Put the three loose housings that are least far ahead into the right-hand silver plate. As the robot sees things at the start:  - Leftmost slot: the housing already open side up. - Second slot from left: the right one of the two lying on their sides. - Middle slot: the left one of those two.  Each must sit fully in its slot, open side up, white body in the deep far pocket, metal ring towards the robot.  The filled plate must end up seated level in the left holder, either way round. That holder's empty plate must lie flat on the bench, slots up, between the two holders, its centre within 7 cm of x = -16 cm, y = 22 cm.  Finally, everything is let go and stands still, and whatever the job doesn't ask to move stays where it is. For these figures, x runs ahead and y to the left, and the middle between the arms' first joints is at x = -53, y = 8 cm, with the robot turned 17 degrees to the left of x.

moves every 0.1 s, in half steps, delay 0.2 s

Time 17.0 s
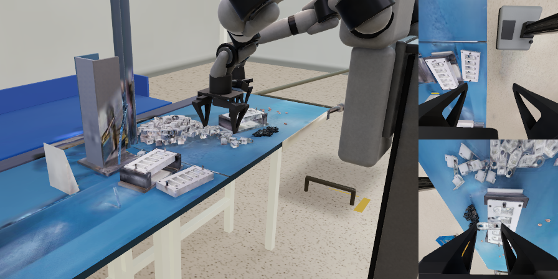C521 R529611616512598485443519580044e593521584 L506592502500600499582500442089e517504427

R490500497
R490500497
R491500495
R491500495
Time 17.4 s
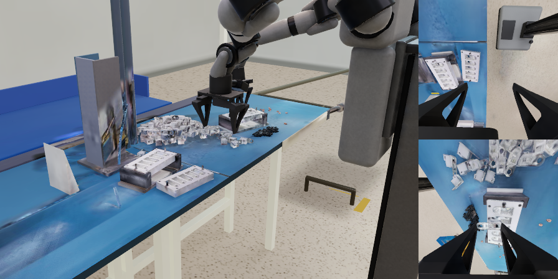C521 R529611616512598485443519580044e592522583 L506592502500600499582500442089e517504427

R493500496
R494498499
R496498500
hold
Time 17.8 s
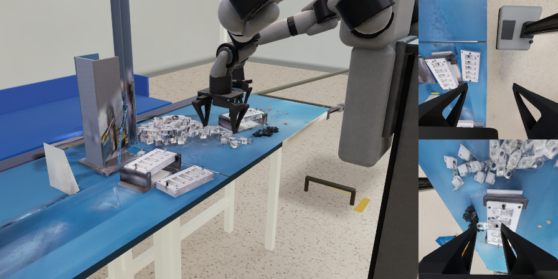C521 R528611616512598485442519579044e592522583 L506592502500600499582500442089e517504427

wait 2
R494506506
R490510510
R492510502
R492510498
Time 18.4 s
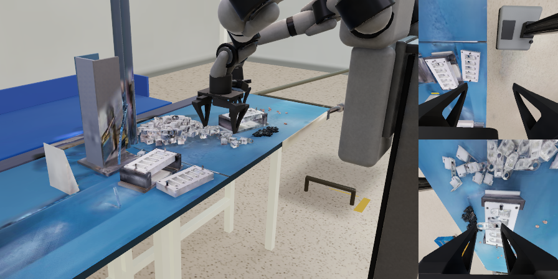C521 R527612617511598486442518580044e591522583 L506592502500600499582500442089e517504427

R493508501
R495508504
R495510502
R496512500
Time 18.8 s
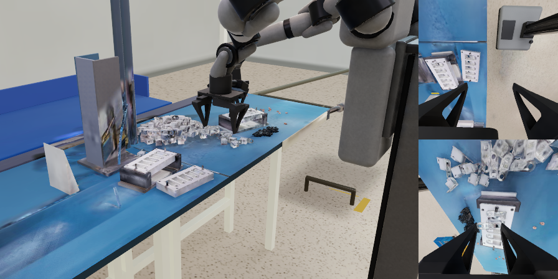C521 R525613619511598486442518579044e588524581 L506592502500600499582500442089e517504427

R496512498
R499508497
R502504496
hold
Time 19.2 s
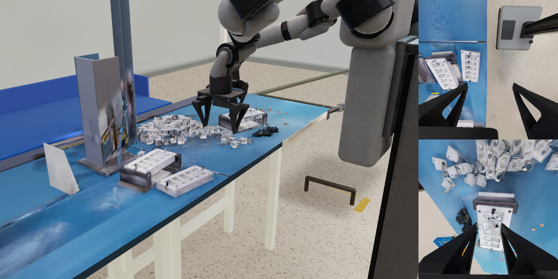C521 R524615619511598485442518579044e585525580 L506592502500600499582500442089e517504427

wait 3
R501504498
R500506500
R497510501
R496510503
R496510503
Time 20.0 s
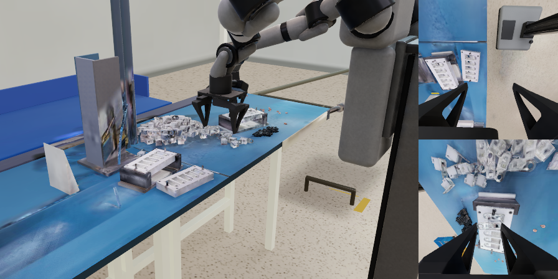C521 R525616619511598485442519579044e585526579 L506592502500600499582500442089e517504427

R495510502
R495508502
R496508500
R497504501
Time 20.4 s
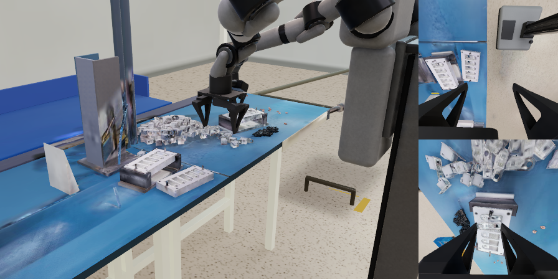C521 R524618620511598485442519580044e582527578 L506592502500600499582500442089e517504427

hold
hold
hold
R500502500506500506490
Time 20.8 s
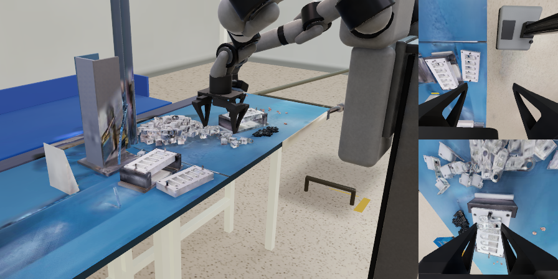C521 R524618620511598485442519579044e582527577 L506592502500600499582500442089e517504427

R503506499510500507490
R504506502514502512490
R507510504517502511490
R500500500500500500490
R500500500500500500490
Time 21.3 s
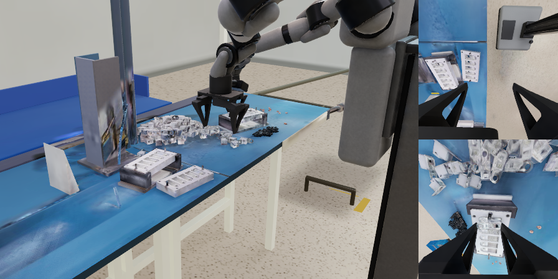C521 R524619620506600492441510580044e586527580 L506592502500600499582500442089e517504427

R497500496
R496500495
hold
hold
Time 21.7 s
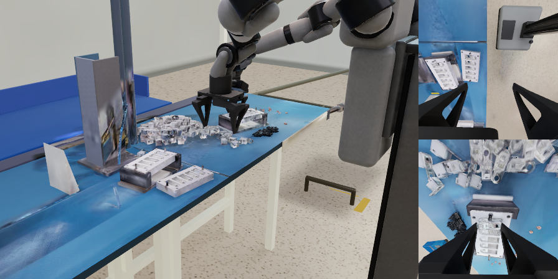C521 R524620619506600493440509579044e588527581 L506592502500600499582500442089e517504427

R499500502504502505490
R501502503508504506490
R503502504510502507490
R505504503510502507490
R505504503506502506514
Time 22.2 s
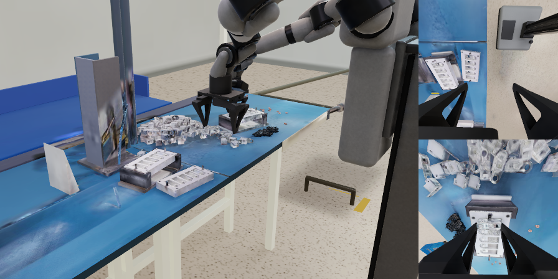C521 R524620619503600496440505580044e590527581 L506592502500600499582500442089e517504427

R506504501502502501512
R505502503500500500509
R505502503
R504502502
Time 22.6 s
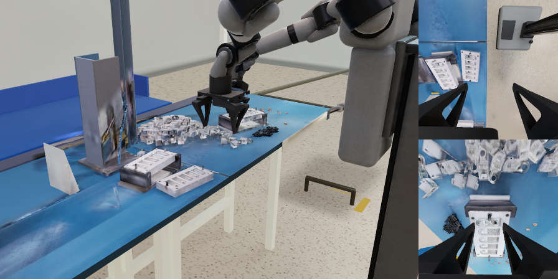C521 R524620619500600499441501581053e592526583 L506592502500600499582500442089e517504427

R504502502
hold
hold
hold
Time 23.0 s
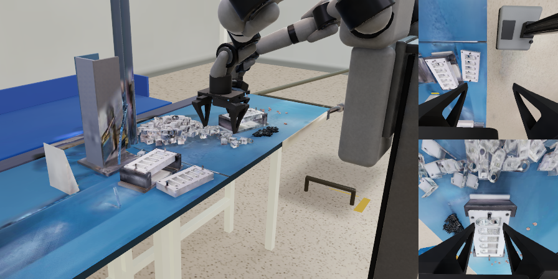C521 R524620620500600499441501581053e592526583 L506592502500600499582500442089e517504427

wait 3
R499494497 L488502505
R501488498 L475504509
R502476492503496499500 L449510518500498500500
R507468488503494499500 L429512528500496500500
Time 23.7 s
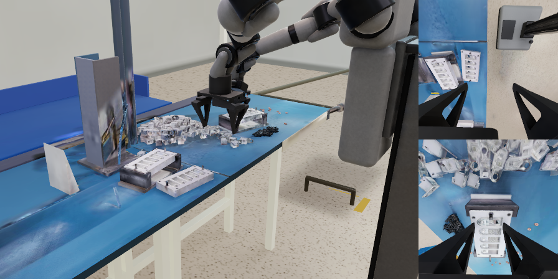C521 R524620619500600499440501580053e593526583 L505592502500600499582500442089e516505427

R511466463502482501500 L408518537500494500500
R522470446504470502500 L398520543e475526550
R534488420503460499500 L392522544501496498500e475530555
R538500407503454499500 L391518546501494498500
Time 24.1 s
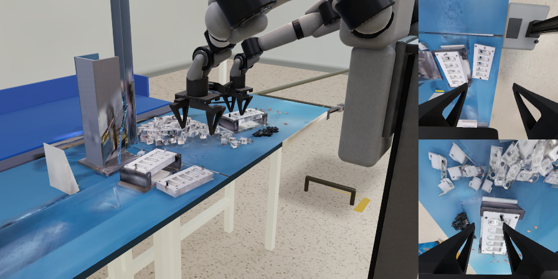C521 R527616609500600499429501570053e599522585 L486597508500600499584500446089e512510434

R533512409502454501500 L403512546
R525516423504458502500 L422516540503498499500
R516518454505472503500 L453516529
R509518471504480502500 L469510520
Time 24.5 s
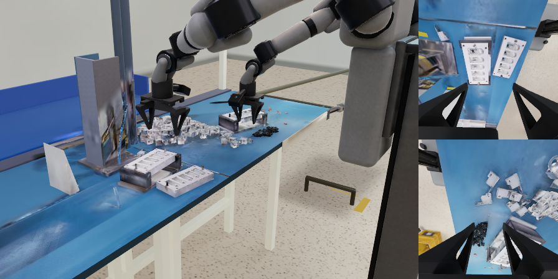C521 R535619589501600499410502544053e606518587 L465599515500600500586500449089e509515444

R499514488504490502500 L487504511
R498514499 L496500507
R499510502
R496502503
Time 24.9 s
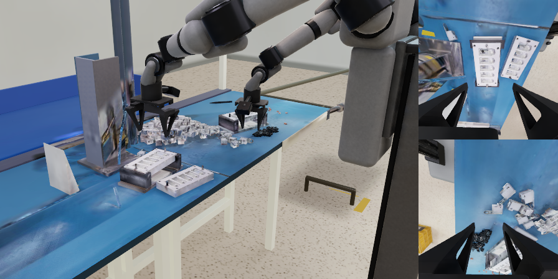C521 R536622585501600500407501537053e607518587 L461601518500600500586500449089e508518448

R494498506
R494498506
R494498506
R494498506
R495498504
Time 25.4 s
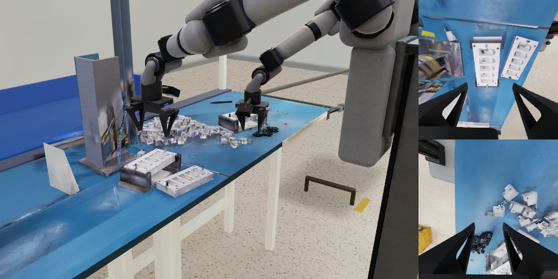C521 R536623585501600500407501537053e607519587 L461601518500600500586500449089e508519448

R497498505
R498498504
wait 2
R496504500
R494508499
R496506498
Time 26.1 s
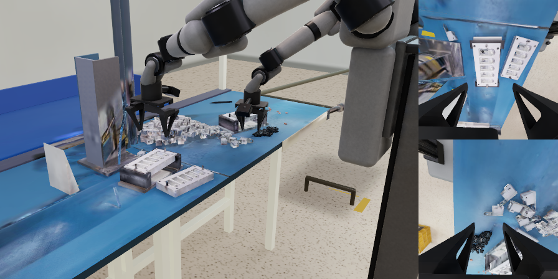C521 R536623585501600501407500537053e607519587 L461601518500600500586500449089e508519448

R497508496
R494508499
R493512496
R493510496
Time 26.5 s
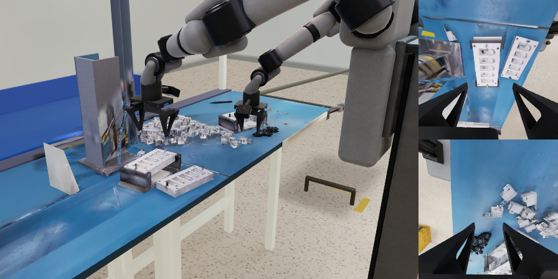C521 R535625585501600501407500537053e606520586 L461601518500600500586500449089e508519448

R493510496
R492510498
R492510498
R493512496
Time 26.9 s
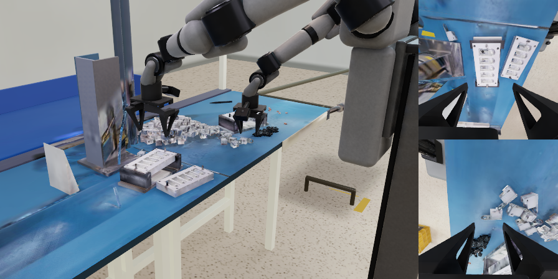C521 R534626585501600501407501537053e605522586 L461601518500600500586500449089e508519448

R491512495
R494512494
R496510495
R497510496
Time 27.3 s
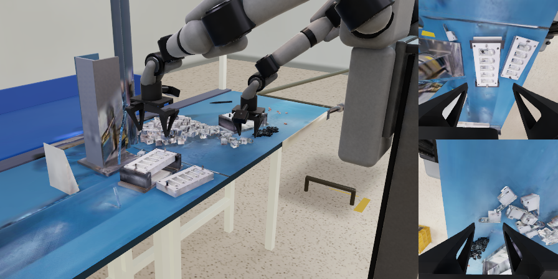C521 R534629585501600502407500537053e603524586 L461601518500600500586500449089e508519448

R496512498
R496512495
R497512494
R496512495
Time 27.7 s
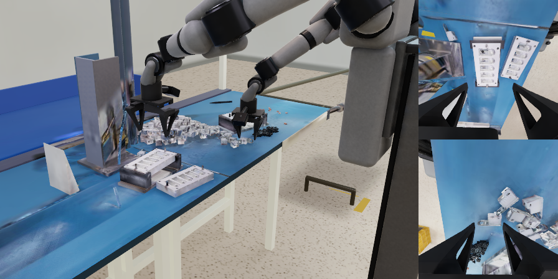C521 R533631585501600502407500537053e603525585 L461601518500600500586500449089e508519448

R497512496
R497508496
R497504496
R496500498
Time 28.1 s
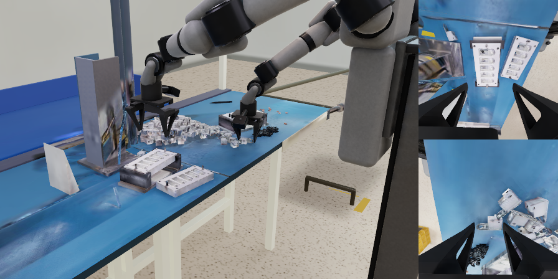C521 R533633585501600502407500537053e602527585 L461601518500600500586500449089e508519448

hold
hold
hold
hold
hold
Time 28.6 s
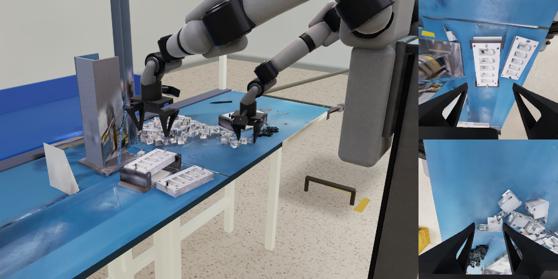C521 R533633585501600501407500537053e602527585 L461601518500600500586500449089e508519448

hold
R500500500499500502492
R500500500499500502492
R501500498500500500484
R503502499500502500484
R502500501500502500484
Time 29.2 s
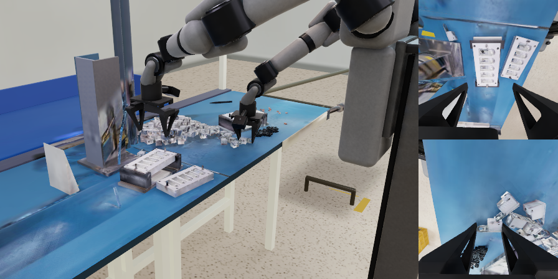C521 R532633584500600501407500536044e602527585 L461601518500600500586500449089e508519448

R501500498498500499492
R503500499498500499492
R502500501500502500492
hold
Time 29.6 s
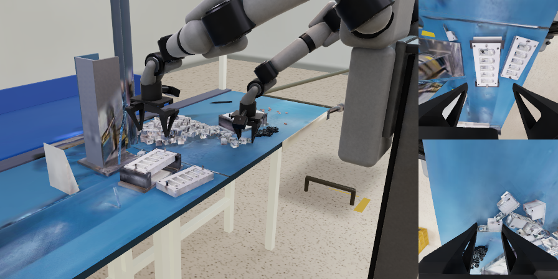C521 R532633584500600501407500536043e602527585 L461601518500600500586500449089e508519448

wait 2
R500496500
R500492500
R500480500
R499470502
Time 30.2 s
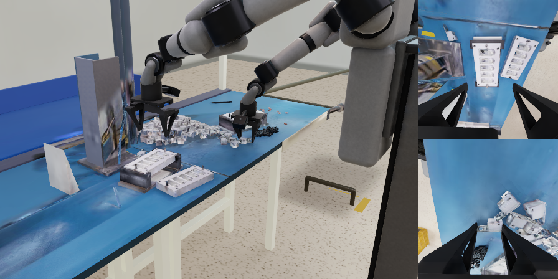C521 R533633584500600501407499537043e602527585 L461601518500600500586500449089e508519448

R498462499505494498490
R500460496510490494490
R500468479524476490490
R493474471535466489490
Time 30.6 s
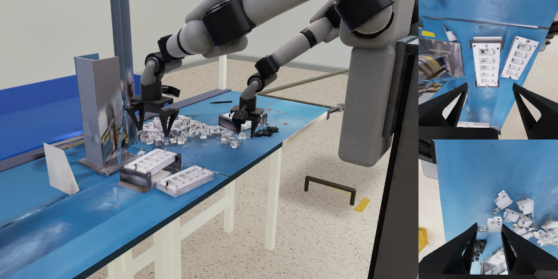C521 R532627583499600502406499535043e602523585 L461601518500600500586500449089e508519448

R482482445543452491490
R474488438550444495490
R474494438555442500490
R472494437556442505490
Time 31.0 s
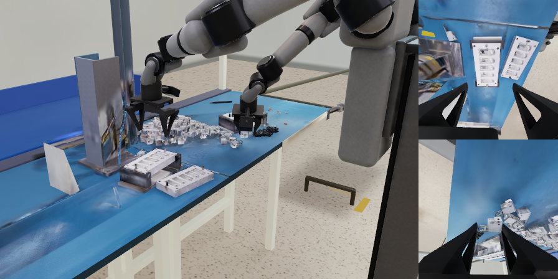C521 R532624577502596529401499510043e595519581 L461601518500600500586500449089e508519448

R470496437555442511490
R470498437555442516490
R470498438553444524490
R469498431548442528490
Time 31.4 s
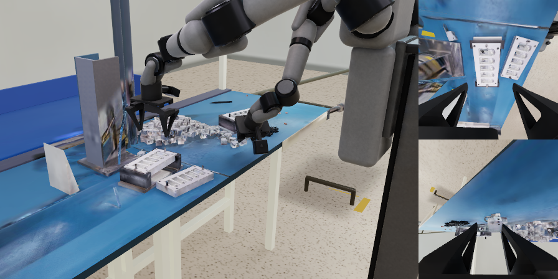C521 R529625566480576561405499469043e580522571 L461601518500600500586500449089e508519448

R475508428541446529490
R490512442544448533490e564618512
R508524464538460527490e558600502
R513528468526472519490e541574490
